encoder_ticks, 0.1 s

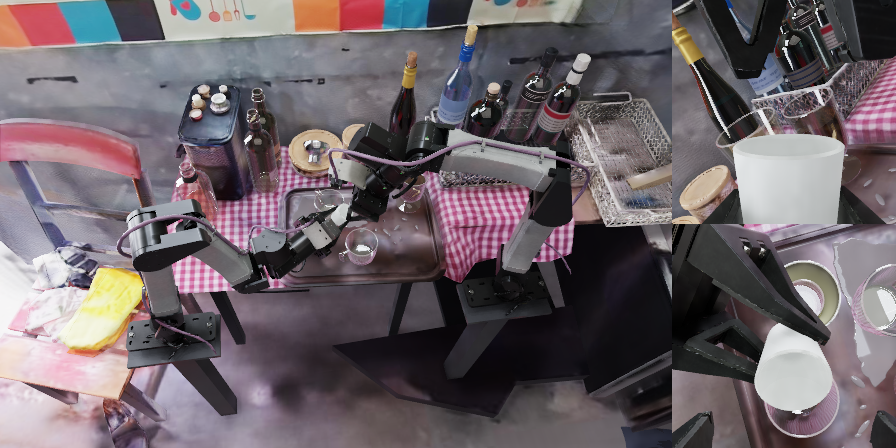R joints 69 91 94 -64 0 -1, 137 -42 253, 17 45 -88, 94 -35 0, 62. L joints -78 100 29 76 -21 28, 150 -11 195, 55 -83 7, -73 -52 -44, 34. Camera -446 76 1081, 54 -7 -84, -13 -99 0
2832,3085,3116,1320,2045,2040,62,1160,3191,2379,2908,1807,2366,34

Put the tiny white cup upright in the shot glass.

2833,3094,3088,1375,2051,2046,62,1159,3191,2379,2908,1807,2366,0
